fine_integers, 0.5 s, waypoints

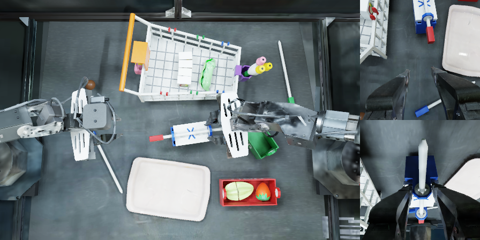R 78 -87 85, -3 37 -93, -99 -14 -2, 25. L 80 143 147, 3 -65 -76, -99 -10 5, 30. Camera 0 1 862, 14 -1 -99, 0 -100 1
7767,-8657,8471,-21558,18645,3967,2545,8000,14339,14728,19096,-16977,6613,3031

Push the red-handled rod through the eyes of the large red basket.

7512,-9360,7033,-21742,18955,3799,1122,5470,8909,13579,20208,-17978,6008,2960
